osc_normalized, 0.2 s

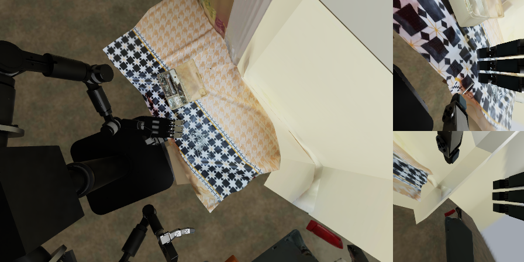R 344 -468 196, 92 0 -39, -1 100 -3, 114, tips -112 -40 144, -161 -174 131, -136 -196 131, -109 -214 123. L 401 42 12, 17 -10 -98, 97 17 15, 59, tips -111 59 135, -121 127 134, -96 146 134, -70 164 128. Camera 519 -35 1200, 2 4 -100, 93 -37 0

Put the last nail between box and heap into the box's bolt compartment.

[0.000, 0.000, 0.000, 0.000, 0.000, 0.000, -1.00, 0.000, 0.000, 0.000, 0.000, 0.000, 0.000, 0.000, 0.000, 0.000, 0.000, 0.000, 0.000, 0.002, 0.001, -0.010, 0.000, 0.000, 0.000, -0.02, 0.000, 0.000, 0.000, 0.000, 0.000, 0.000, 0.000, 0.000, 0.000, 0.000, 0.000, 0.000]
